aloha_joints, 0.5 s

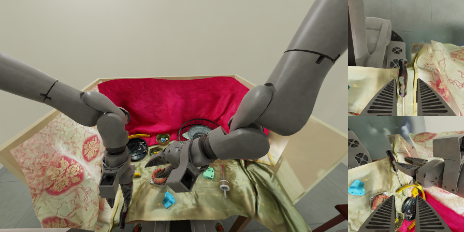R joints 74 -12 -152 -154 36 -19 -27, 164 97 202, 25 66 -71, 25 66 71, 47. L joints -56 49 155 -132 5 -18 -58, 110 229 76, -21 10 -97, -7 99 12, 46. Base. Camera -118 25 614, 84 0 -54, -1 -100 0
[-0.985, 0.860, 2.697, -2.296, 0.084, -0.312, -1.004, 0.38, 1.283, -0.211, -2.654, -2.692, 0.623, -0.326, -0.469, 0.39, 0.000, 0.000, 0.000]

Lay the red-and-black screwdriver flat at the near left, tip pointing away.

[-0.986, 0.860, 2.697, -2.299, 0.079, -0.312, -1.004, 0.39, 1.283, -0.211, -2.654, -2.692, 0.623, -0.326, -0.469, 0.40, 0.000, 0.000, 0.000]
